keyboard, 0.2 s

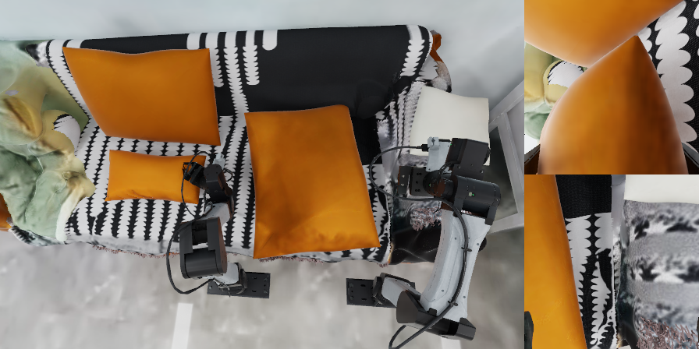R 315 763 267, 2 88 47, 100 3 -8, 98. L -363 950 398, -73 30 62, 37 93 -2, 74. Camera 1067, -11 93 36, 99 12 0

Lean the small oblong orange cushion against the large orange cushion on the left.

L> a8 r10 w8 i6 q1 l2 x40
